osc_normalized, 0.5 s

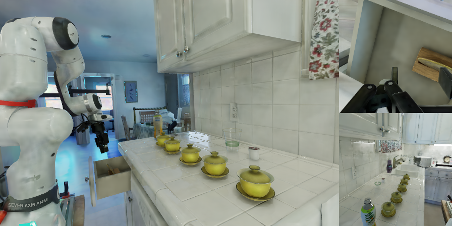R 242 371 -1, 12 -33 -94, -27 89 -35, 56. Camera 149 -623 280, 47 88 -9, 88 -47 -5

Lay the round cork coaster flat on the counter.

[0.022, 0.059, -0.063, -0.005, 0.031, 0.575, -0.26]
